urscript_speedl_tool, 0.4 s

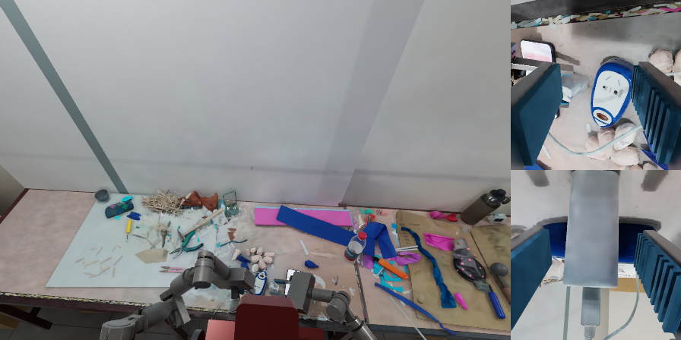R 85 1165 378, -76 57 31, -37 1 -93, 48. L -33 1060 332, 42 91 -6, -89 42 15, 40. Camera 1205, 0 74 67, 100 0 0

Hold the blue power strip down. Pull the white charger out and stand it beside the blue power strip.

speedl(in_tool([0.001, -0.002, -0.027, 0.00, 0.00, 0.00]), a=5) # right
rq_move(90) # right
speedl(in_tool([0.001, 0.000, 0.001, 0.00, 0.01, 0.00]), a=5) # left
rq_move(117) # left
